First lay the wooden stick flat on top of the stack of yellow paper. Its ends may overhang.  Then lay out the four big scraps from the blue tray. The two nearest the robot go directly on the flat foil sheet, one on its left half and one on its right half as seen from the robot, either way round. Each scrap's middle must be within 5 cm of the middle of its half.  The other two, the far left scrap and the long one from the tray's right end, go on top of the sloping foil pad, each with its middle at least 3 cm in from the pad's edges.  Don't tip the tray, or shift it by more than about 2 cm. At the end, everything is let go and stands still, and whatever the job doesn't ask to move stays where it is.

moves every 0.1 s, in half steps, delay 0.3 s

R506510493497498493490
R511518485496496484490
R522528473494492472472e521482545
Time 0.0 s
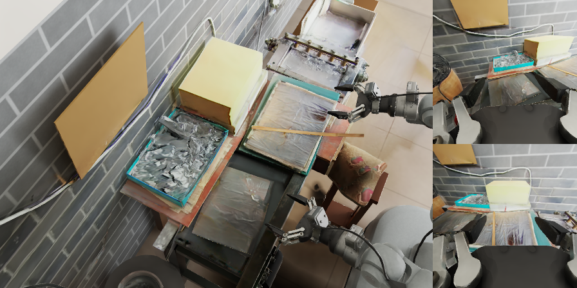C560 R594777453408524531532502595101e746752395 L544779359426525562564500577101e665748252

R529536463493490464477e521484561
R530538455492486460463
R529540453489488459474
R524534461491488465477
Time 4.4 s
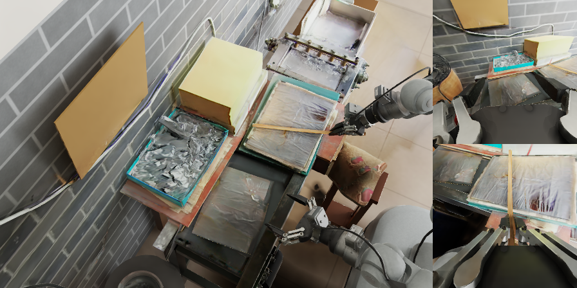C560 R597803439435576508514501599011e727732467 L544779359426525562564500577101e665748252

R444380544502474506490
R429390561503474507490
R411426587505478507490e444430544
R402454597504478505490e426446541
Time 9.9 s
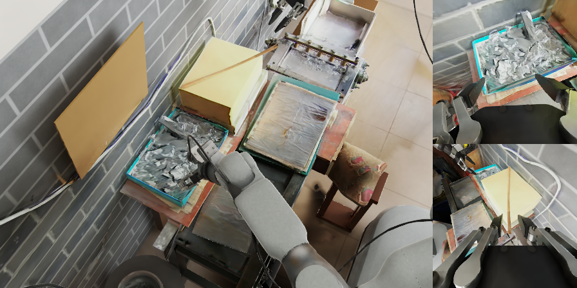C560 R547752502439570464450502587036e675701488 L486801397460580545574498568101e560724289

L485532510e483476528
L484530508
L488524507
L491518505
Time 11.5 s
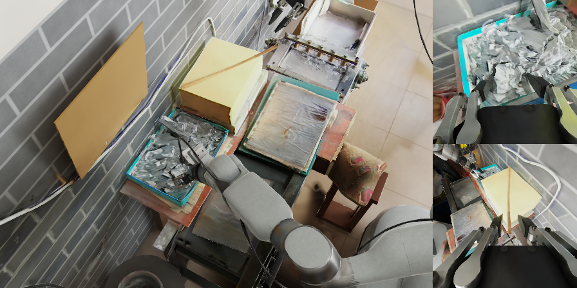C560 R547752502439570464450502587036e675701488 L479816404460580545574499568070e556720303

L500500500500500500460
hold
hold
hold
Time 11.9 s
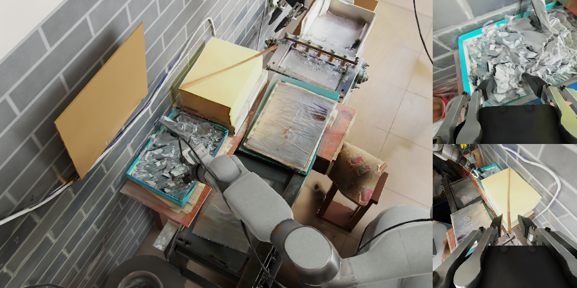C560 R547752502439570464450502587036e675701488 L479816403460580545574499568067e556719302

hold
L506478498
L509456496
L525424486500504500490
L540406481502508499490
L564434448503512501490e506446402
L584470422503514501490e521452385
L600504396497514499490
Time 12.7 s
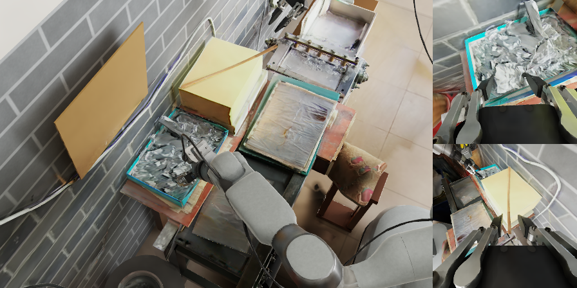C560 R547752502439570464450502587036e675701488 L483807400461580545574499567067e556715295

L601508400500512500490
L601512405502514499490
L601520400499514498490
L579556426499512498490
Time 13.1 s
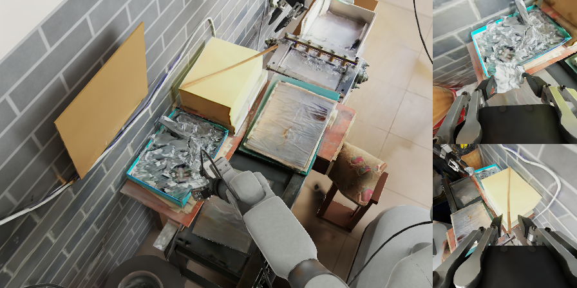C560 R547752502439570464450502587036e675701488 L499801381463579549580500560067e561706272

L562590455501512497490
L540598475499510496490
L518584478497504497490
L505554496
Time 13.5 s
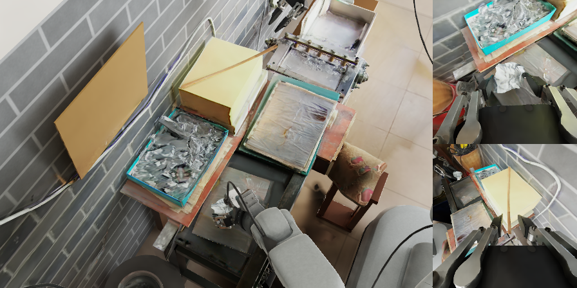C560 R547752502439570464450502587036e675701488 L513808368468579552584499554067e569704258

L503540497
L499526498
L499518498
L500510500500502500528
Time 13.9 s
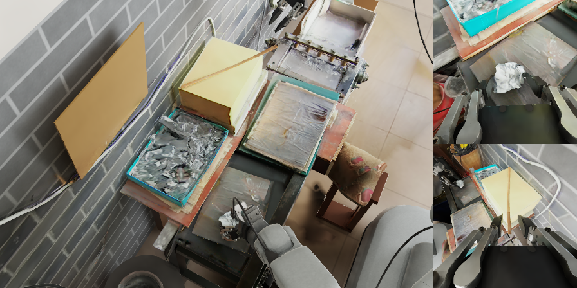C560 R547752502439570464450502587036e675701488 L517822365470580553586498551067e569708260

L501504502501502502528e504510499
L498502501501500502524e506508498
L498500501500498500509
hold
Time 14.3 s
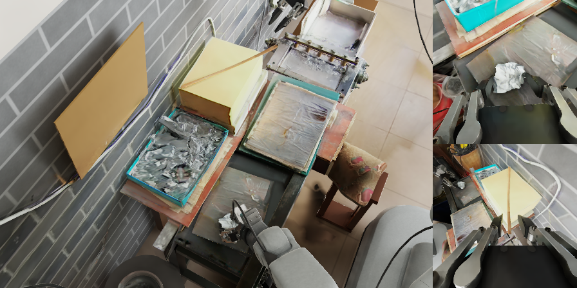C560 R547752502439570464450502587036e675701488 L517825364471580553586498550077e568710261

hold
hold
hold
hold
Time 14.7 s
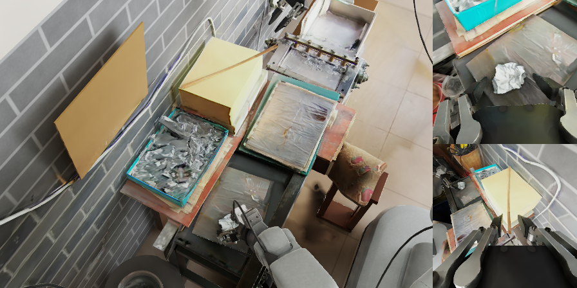C560 R547752502439570464450502587036e675701488 L517825364470580552586499551093e569710260

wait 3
L504480499498506501500
L505458496496512501500
L501430502495516504500
L502416510496520506500
L496402540494526507500
L486398561492530507500
L464428597495534508495
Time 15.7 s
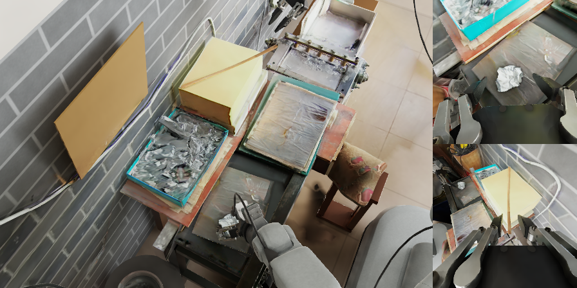C560 R547752502439570464450502587036e675701488 L518816364474581552590501543093e569706259

L448464611493532509495
L438496609490530508491
L435504606490528508493
L432508602490526508491
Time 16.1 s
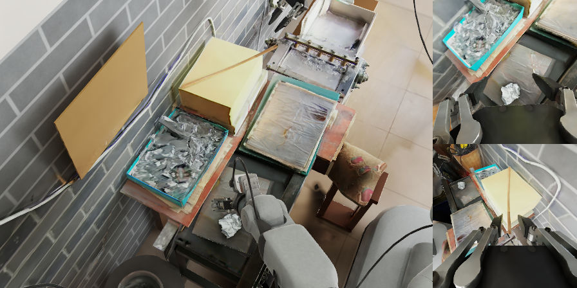C560 R547752502439570464450502587036e675701488 L513801381483583553598508519090e563701268

L430508603490526508493
L434506591492524507494
L438506579492520507500
L449506553493514505500
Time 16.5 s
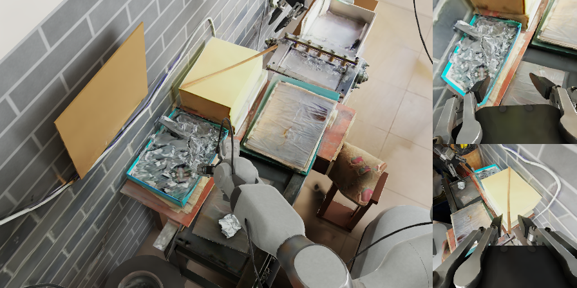C560 R547752502439570464450502587036e675701488 L504801401490586551599512499081e554701290

L460504541495510504500
L467504521495506504500
L478504515497504503500
L488502507
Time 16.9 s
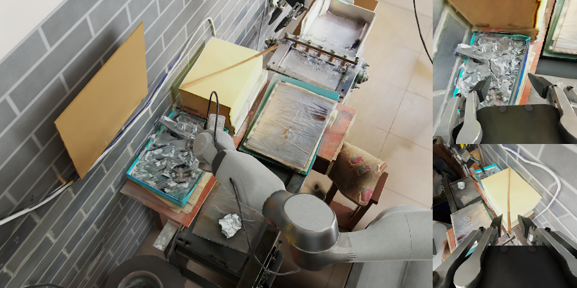C560 R547752502439570464450502587036e675701488 L495802418495587548597515483077e551702314

L493502498
L499504496
L499504496
L499504496
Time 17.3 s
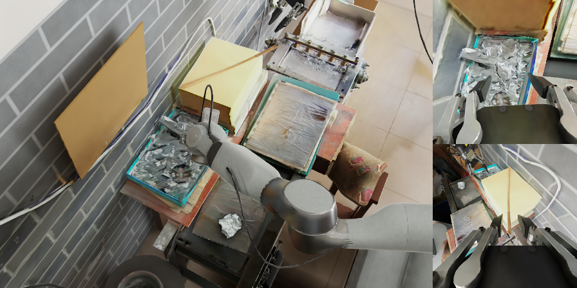C560 R547752502439570464450502587036e675701488 L492802420495588548597516482077e551702320

L500504496
hold
hold
hold
hold
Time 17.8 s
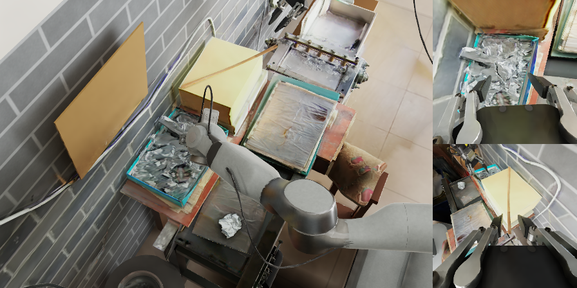C560 R547752502439570464450502587036e675701488 L492803420495588547597516482077e552703320

L496520508500502500500
L495536515
L496532512498502501500
L495524508
L491520510
L495524510
L496520508
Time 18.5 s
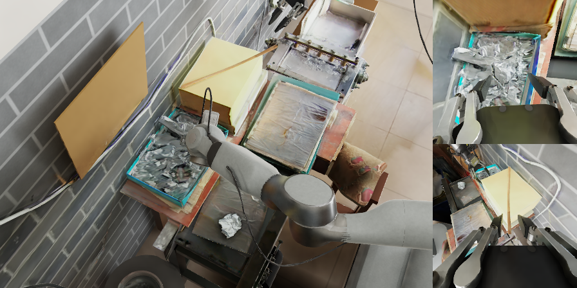C560 R547752502439570464450502587036e675701488 L492808422495588547597516479077e553706325

L494516507
L494514507
L496514506
L498514505
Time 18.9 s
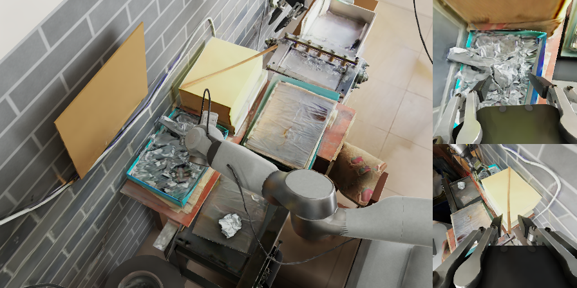C560 R547752502439570464450502587036e675701488 L491812424495588547597516479077e554709329

L498512505
L499506503500500500460
L498500501500500500460
L498498501500500500460
